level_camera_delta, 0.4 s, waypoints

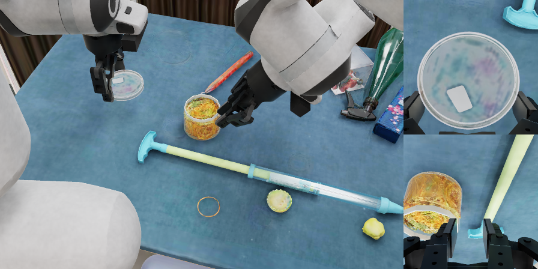R 46 613 558, -58 81 7, -15 -3 -99, 26. L -190 609 645, 0 100 0, -14 0 -99, 82. Camera 722, 0 77 64, 100 0 0

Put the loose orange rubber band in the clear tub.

R487516428496500460499 L491501506500501500460
